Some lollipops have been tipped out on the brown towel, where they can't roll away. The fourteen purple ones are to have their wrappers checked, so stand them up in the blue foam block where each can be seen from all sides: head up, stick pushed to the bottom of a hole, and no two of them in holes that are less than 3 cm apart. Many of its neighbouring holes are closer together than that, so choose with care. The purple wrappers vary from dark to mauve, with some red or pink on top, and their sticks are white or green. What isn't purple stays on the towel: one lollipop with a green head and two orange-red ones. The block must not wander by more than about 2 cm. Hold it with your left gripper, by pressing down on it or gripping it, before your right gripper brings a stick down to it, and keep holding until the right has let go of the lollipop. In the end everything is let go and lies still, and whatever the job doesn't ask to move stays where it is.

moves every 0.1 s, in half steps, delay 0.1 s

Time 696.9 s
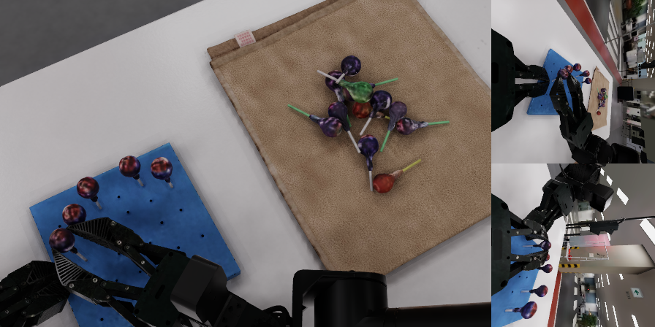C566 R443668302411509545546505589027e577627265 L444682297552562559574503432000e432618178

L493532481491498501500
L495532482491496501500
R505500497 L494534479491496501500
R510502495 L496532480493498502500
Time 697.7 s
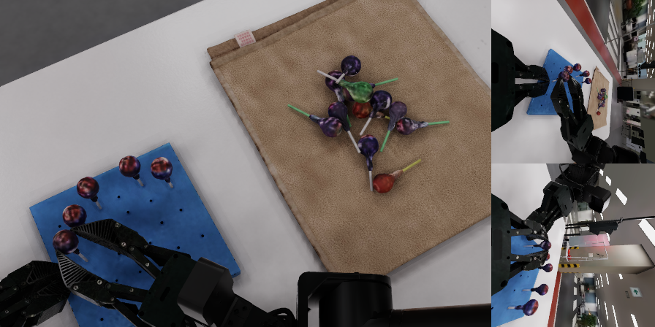C566 R445668301411508545546505589027e579627265 L444682297552562559574502433000e432618178

R514514494 L495532482493498502500
R515518492 L495532482493498502500
R512522493 L494534479491498501500
R507526496 L494534479491498501500
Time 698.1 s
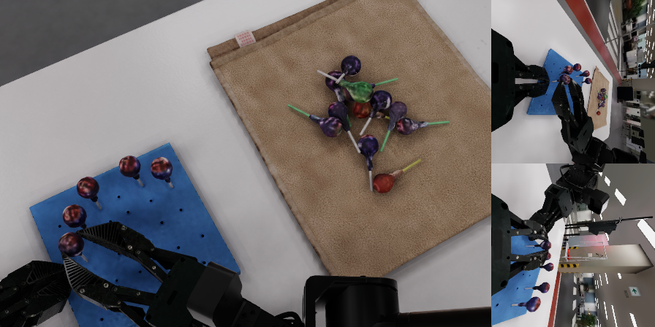C566 R447668300411507545546506589027e580627264 L444682297552562559574503433000e432618178

R506528495 L494534479491498501500
R505522497 L494534479491498501500
R500514500 L494534479491498501500
R496510501 L493534481491498501500
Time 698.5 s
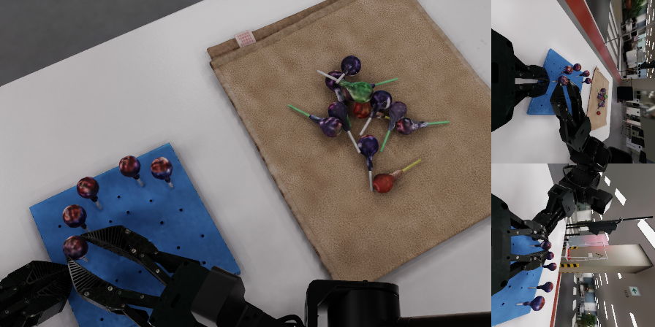C566 R447670300411507545546506589027e579628264 L444682297552562559574503432000e432618178

R493506502 L495532482491498501500
R494504505 L495532482491498503500
R497504503 L495532482491498503500
R498504501 L495532482493498504500
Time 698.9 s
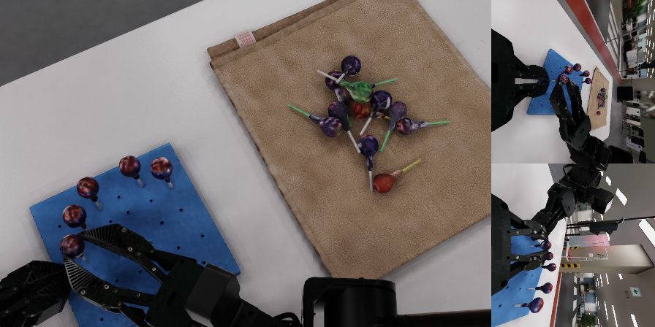C566 R446670301411508545546505589027e579627264 L444682297552562559574502432000e432618178

L495532482493498502500
L495532482493498502500
L495532482493498502500
L496532480491496501500
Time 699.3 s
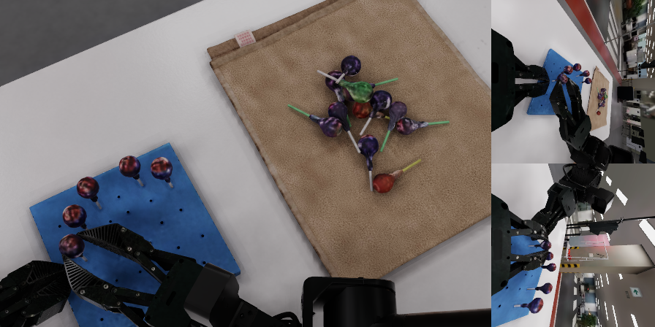C566 R446670301411508545546505589027e579627264 L444682297552562559574503432000e432618178

L494534479491496501500
L494532479491498501500
L495532482493498502500
L495532482493498502500
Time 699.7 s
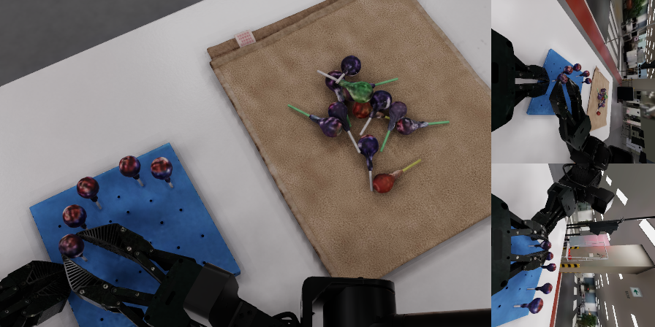C566 R446670301411509545546505589027e579627264 L444682297552562559574503433000e432618178

L494534479491498501500
L494534479491498501500
R500504500501500498514 L494534479491498503500
R500504500501500498507 L494534479491498503500
R502502501501500498505 L494534479491498501500
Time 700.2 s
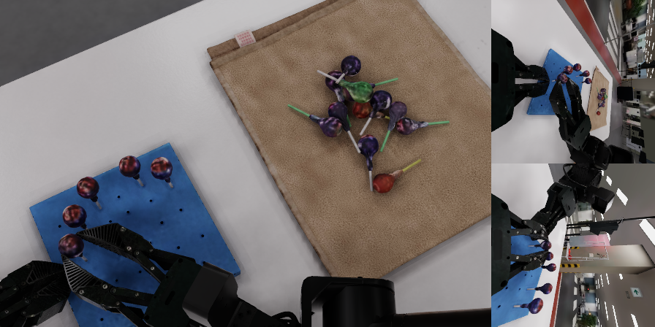C566 R446671301411509545546505589033e579627264 L444682297552562559574503433000e432618178

L494534479491498501500
L494534479491498501500
L494534479491498503500
R512490493 L495534482491498503500
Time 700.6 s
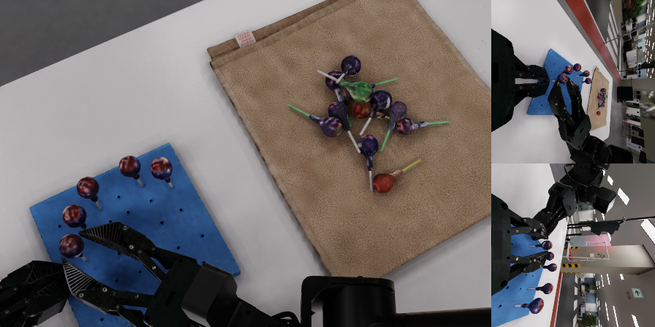C566 R446671301411510545546505589033e580627265 L444682297552562559574503432000e432618178

R523480486 L495532482491498501500
R543478490496506499500 L495532482493498502500
R557478499491514495500 L496532480493498502500
R579482514477536485500 L494534479491498501500
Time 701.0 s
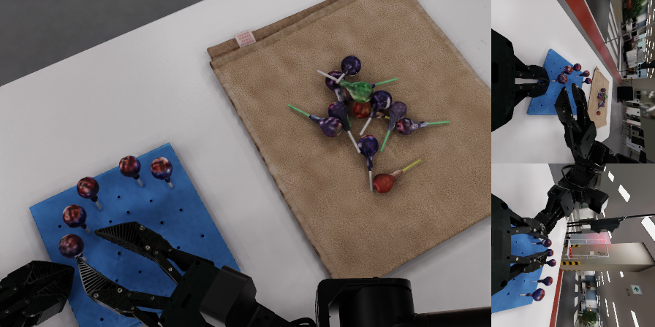C566 R454668300415513550551506586033e587626266 L444682297552562559574503432000e432618178

R596480527467556477500 L494534479491498503500
R596472527463558478500 L494534479491498503500
R594476535461556478500e514508483 L494534479491498501500
R601480546459554477500e503508484 L495532482491498501500
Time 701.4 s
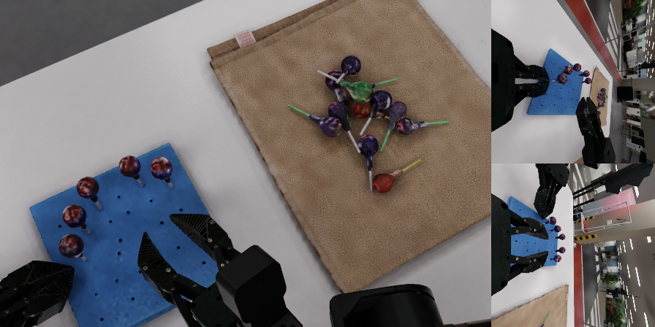C566 R476667308449545573584510553033e595625267 L444682297552562559574503432000e432618178

R604482551455552478500 L495532482491498501500
R610484559453546477500 L494532479491498501500
R610482565452540479500 L494534479491498501500
R614484573452532479500e538366648 L494534479491498501500
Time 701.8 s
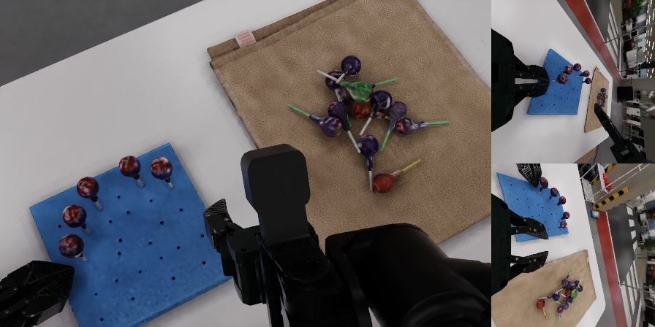C566 R500666316484578560598506519033e597619272 L444682297552562559574503432000e432618178

R615488575451524481500e556336657 L494534479491498503500
R645494593453514475500e568354605 L494534479491498503500
R640492595455506482500e561390554 L494534479491498501500
R605494580469496491500 L494534479491498501500
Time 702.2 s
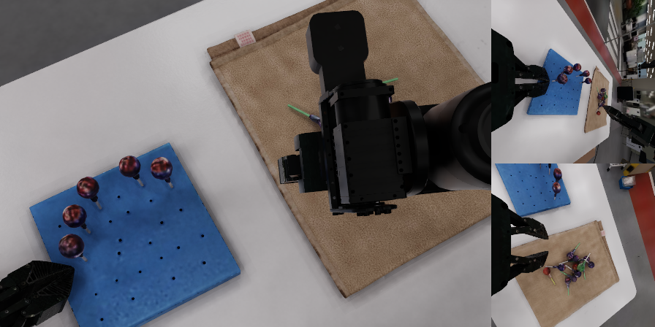C566 R524667328499596527599498511033e605599290 L444682297552562559574503432000e432618178

R577502561478490495500 L494534479491498501500
R549508538486492498500 L494534479491498503500
R532508526494496500500 L494534479491498503500
R512508508e502482507 L495534482491498501500
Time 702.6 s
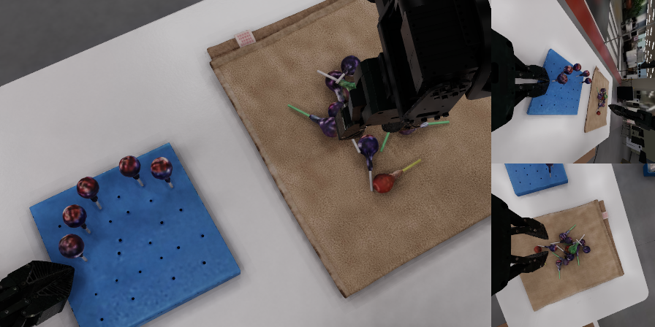C566 R535668336499599516598498518033e609590293 L444682297552562559574503432000e432618178

R506504506e502484507 L495532482491498501500
L494532479491498503500
L494532479493496504500
L495532482493498502500
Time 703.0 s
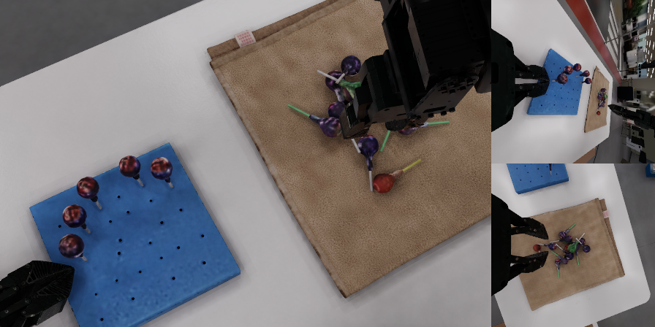C566 R535668337499599515598498518033e610588294 L444682297551562559574503433000e432618178

L496534480491498501500
L494534479491498501500
L494534479491498501500
L495534482491498501500
R503526505 L495534482491498501500
R507552512 L496532480491498501500
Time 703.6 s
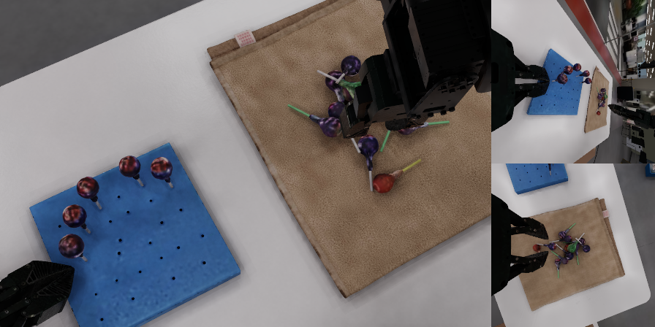C566 R535670338499599516598499518033e609589294 L444682297552562559574503432000e432618178

R508558507 L495532482491498501500
R505548504 L495532482491498501500
R502534501 L495532482491498501500
R500526500 L494534479491498503500
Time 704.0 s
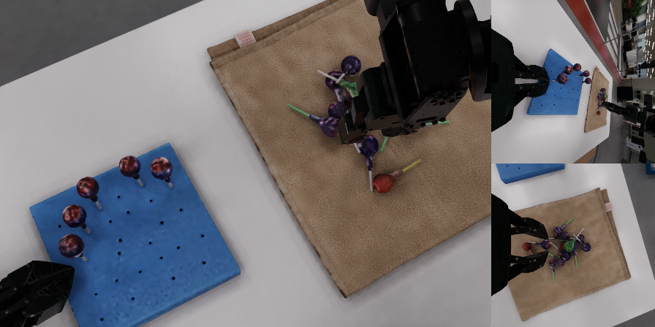C566 R537680340499599516598498517033e607591293 L444682297552562559574503432000e432618178

R498516499 L494534479491498503500
R499512498 L494534479491498501500
R499506498500498500467 L494534479491498501500
R499504498500498500467 L494534479491498503500
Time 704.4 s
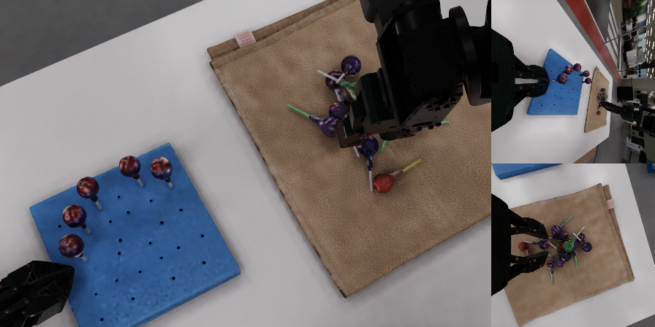C566 R537682340499599516598498518025e606592293 L444682297552562559574503432000e432618178

R499502498500500500476 L494534479491498503500
R499502498501500498476 L494534479491498501500
R499502498501500498476 L495534482493498502500
R499492498 L496534480491498503500
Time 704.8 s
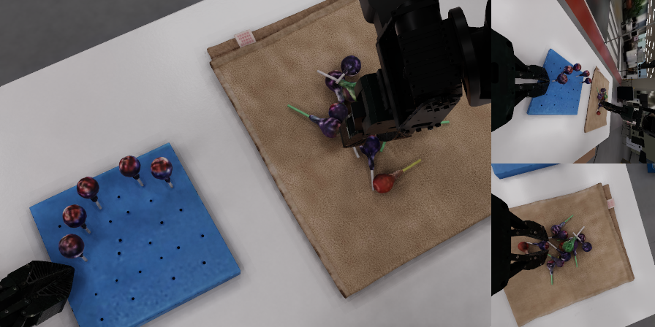C566 R537682340499599516598498517025e607592293 L444682297552562559573503432000e432618178

R500480500 L494534479491496503500
R498460506 L494534479491498501500
R496446511 L496534480493498502500
R496444513 L493534481491498501500
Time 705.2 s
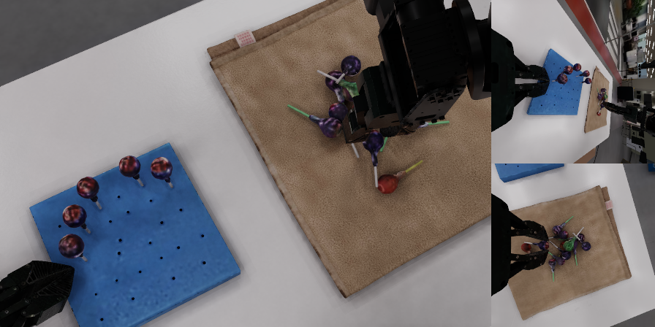C566 R537676341500599515598497517025e607590294 L444682297552562559574503432000e432618178

R498446514 L494534479491498501500
R497460510e503472509 L496534480491498501500
R496474507e501474509 L495534482491496503500
R499488502 L495534482491496503500
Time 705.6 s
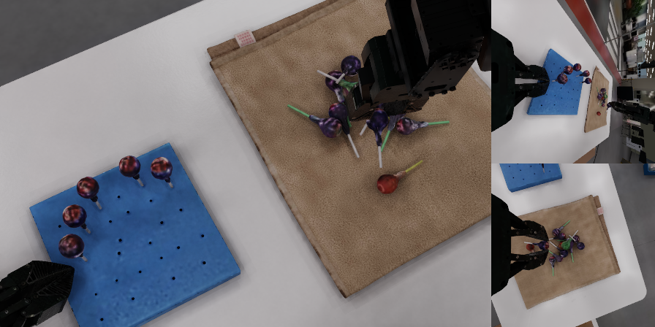C566 R537668343500599516598498517025e608586296 L444682297552562559574502432000e432618178

R498496499 L495532482493498502500
L495532482493498502500
L496532480493498502500
L496532480491498501500
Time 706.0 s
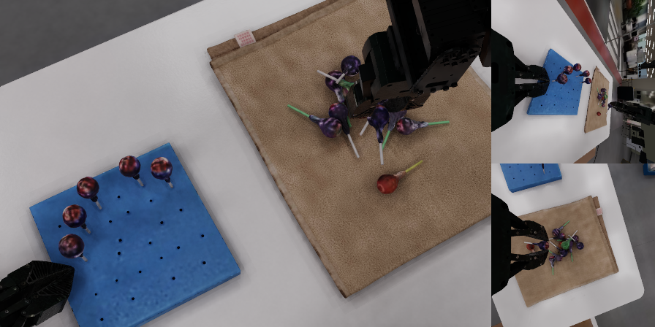C566 R537667343500599516598497517025e608585296 L444682297552562559574503432000e432618178

L496532480491498501500
L495532482491498501500
L495532482491498501500
L496532480491498501500
R477486493506494502490 L494534479491498501500
R454472486513488504490 L494534479491498501500
R418464473526478510490 L494534479491498501500
R395464466537470516490 L494534479491498501500
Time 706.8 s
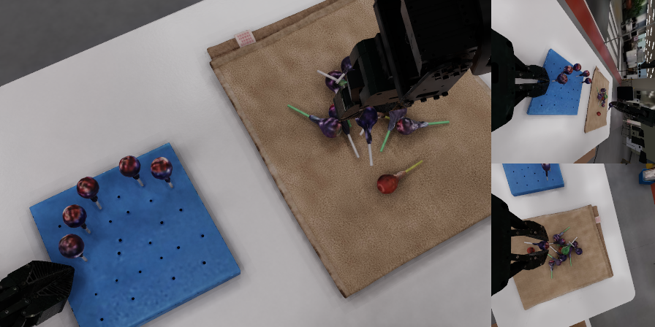C566 R528662341496596527597497525025e608586296 L444682297552562559574503432000e432618178

R384470454537464522490 L494534479491498501500
R387474453535464523490 L494534479491498501500
R391482452535466523490 L494534479491498501500
R389484451534466525490 L496534480491496501500
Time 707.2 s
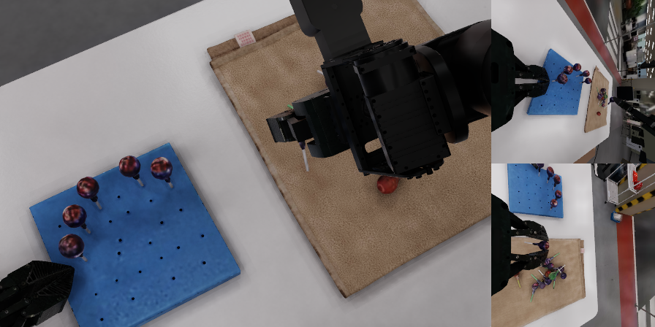C566 R504656335471581550588502548025e606590294 L444682297552562559574503432000e432618178

R392492450532466525490 L496534480491496503500
R393494453532466525490 L496534480491498503500
R395502453533468523490 L496532480491498501500
R397506454531470520490 L495532482491498501500
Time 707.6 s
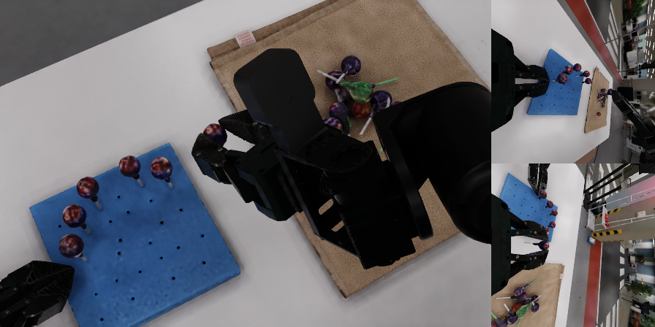C566 R481652327443557559572501569025e601598291 L444682297551562559574503433000e432618178

R400520459530472518490e454560471 L495532482493498502500
R402526466533476516490e447562467 L496534480493498502500
R422544474526482510490 L494534479491498501500
R439556481522486505490 L494534479491498501500
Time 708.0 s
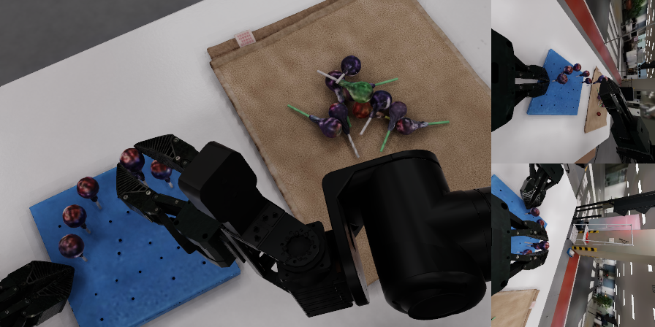C566 R460654319426535557558491581025e592608287 L444682297552562559574503433000e432618178

R468552494512494502490 L494534479491498501500
R488546498 L494534479491498501500
R497524503 L494534479491498501500
R500510500 L496534480491498501500
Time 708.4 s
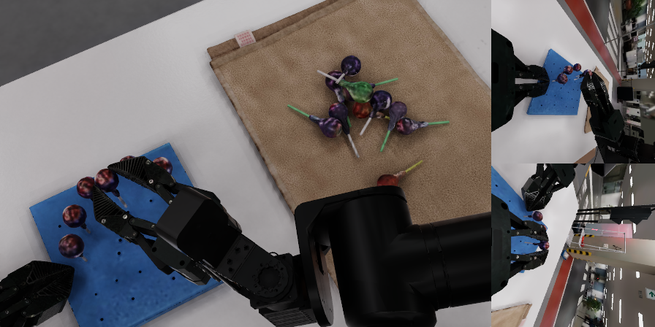C566 R455662318424531557556487582025e586612284 L444682297552562559574503433000e432618178

L496534480491498501500
L496534480491498501500
L496534480491498501500
L496534480491498501500
L496534480491498501500
L496534480491498501500
L496534480491498501500
R500508500 L495534482491498501500
R501516498 L495534482491498501500
R503520497 L496532480491498501500
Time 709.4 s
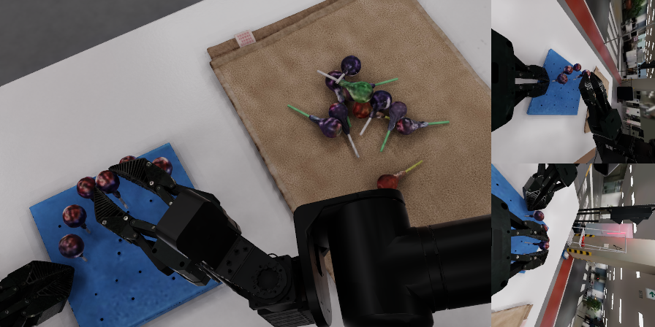C566 R455664318424531557556487582025e586613283 L444682297552562559574503432000e432618178

R503518497 L495532482491498503500
R501510498 L495532482491498503500
R499506498 L495532482491498501500
R498506499 L495532482493498502500
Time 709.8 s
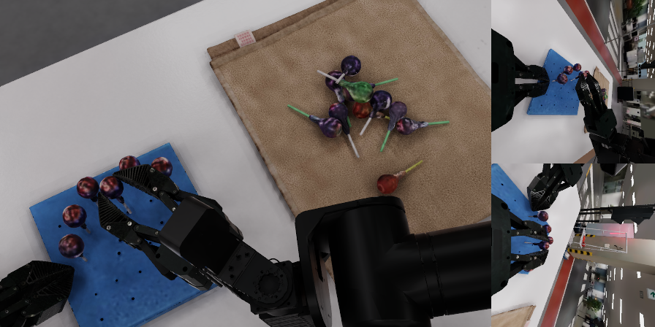C566 R456666318424531557556487582025e585614282 L444682297552562559574502433000e432618178

R498506499 L495532482493498502500
R500506500 L496532480493498502500
R498504499 L496532480491498501500
R498504501 L496534480491498501500
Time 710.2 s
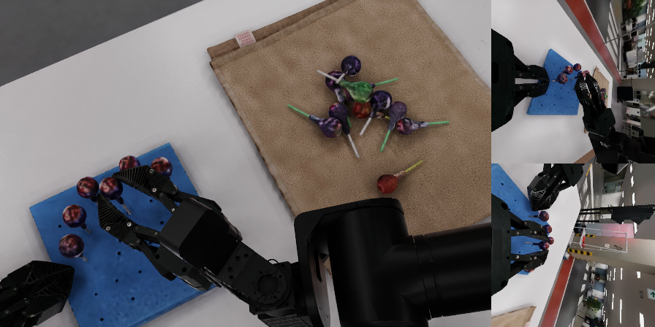C566 R455667318424531557556487582025e585614282 L444682297552562559574503432000e432618178

R498506501 L495534482491498501500
R498506501 L495532482491498501500
R498506501 L495532482491498503500
R498506501 L496532480491498503500
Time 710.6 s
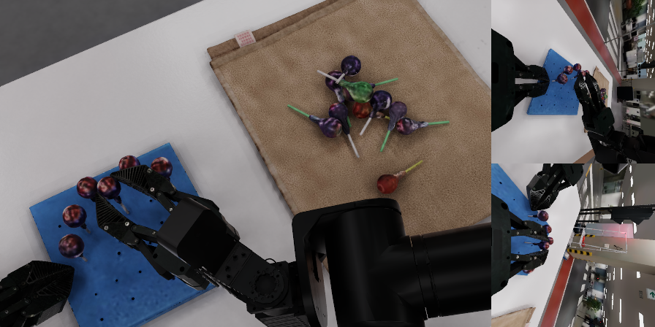C566 R455667318424530557556487582025e584615282 L444682297552562559574502432000e432618178

R499506502 L495532482493498502500
R500504500 L495532482493498502500
L496534480491498501500
L496534480491498501500
